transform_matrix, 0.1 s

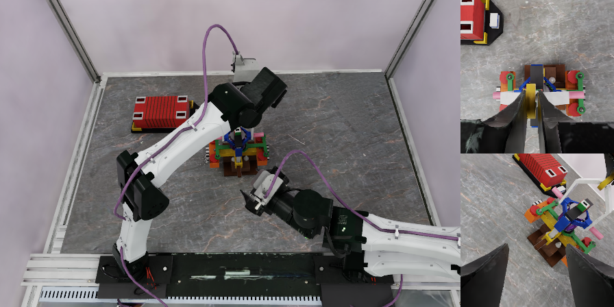R 164 -21 241, 67 73 -13, 73 -60 33, 60. L 366 9 260, 77 11 -63, 7 -99 -9, 9. Camera -172 6 956, 50 3 -86, 1 -100 -3
right matrix: -0.165 0.727 0.667 0.164 0.315 -0.602 0.734 -0.021 0.935 0.331 -0.130 0.241; gripper: 0.060
left matrix: 0.633 0.069 0.771 0.366 -0.029 -0.993 0.113 0.009 0.773 -0.094 -0.627 0.260; gripper: 0.009

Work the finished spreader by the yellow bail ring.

right matrix: -0.164 0.727 0.667 0.164 0.315 -0.602 0.734 -0.021 0.935 0.331 -0.130 0.240
left matrix: 0.577 0.065 0.814 0.367 0.031 -0.998 0.058 0.004 0.816 -0.008 -0.578 0.294; gripper: 0.000
